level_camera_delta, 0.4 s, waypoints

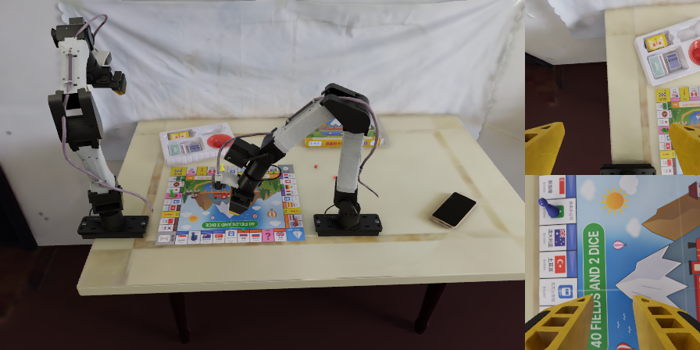R -90 869 962, -48 88 -5, -2 4 100, 35. L -485 594 1180, 1 87 48, 100 0 -1, 94. Camera 923, 0 61 79, 100 0 0

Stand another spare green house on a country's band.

R551507449504497483501 L500500500
